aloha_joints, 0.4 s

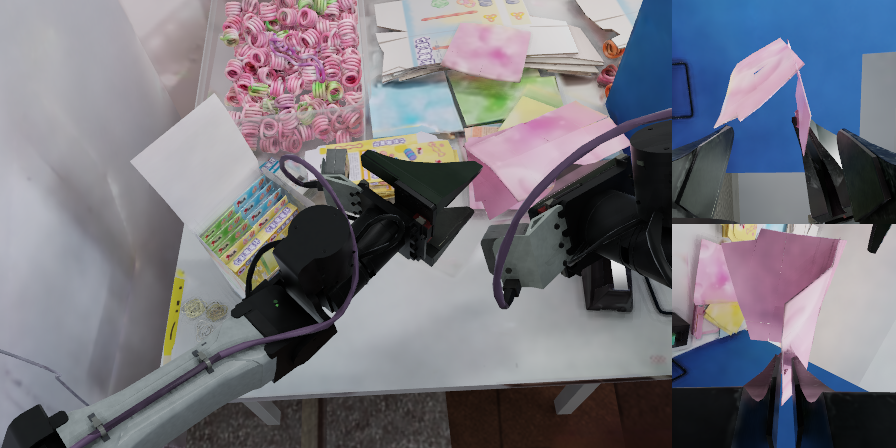R joints 28 78 94 -49 -4 -93, 357 -148 368, 71 46 -54, 45 30 84, 9. L joints -42 87 65 23 -2 -88, 355 -42 347, 77 -64 1, -4 -2 100, 86. Camera -2 1 855, 52 16 -84, 9 -99 -13
[-0.726, 1.518, 1.135, 0.393, -0.033, -1.529, 0.99, 0.486, 1.359, 1.643, -0.857, -0.075, -1.622, 0.10]

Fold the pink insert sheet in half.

[-0.733, 1.677, 1.317, 0.308, -0.037, -1.645, 1.00, 0.486, 1.359, 1.643, -0.857, -0.075, -1.622, 0.00]
